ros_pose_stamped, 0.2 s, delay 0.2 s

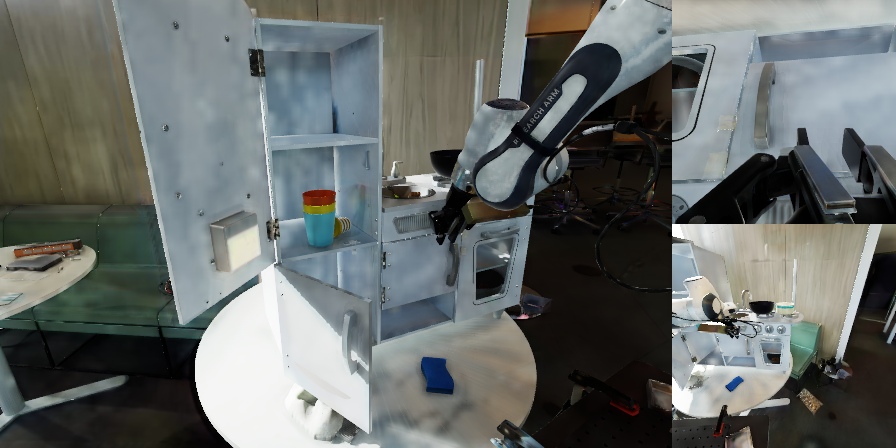R 533 -43 -88, 43 -10 -90, 20 98 -1, 31. Camera -43 549 218, 85 -43 -31, -46 -89 -3
pose: {position: {x: 0.5332, y: -0.0432, z: -0.0878}, orientation: {x: 0.098, y: 0.969, z: -0.027, w: 0.227}}
gripper: {position: 0.0309}

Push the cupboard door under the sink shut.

pose: {position: {x: 0.4714, y: -0.0701, z: -0.0197}, orientation: {x: 0.135, y: 0.979, z: -0.021, w: 0.153}}
gripper: {position: 0.0876}
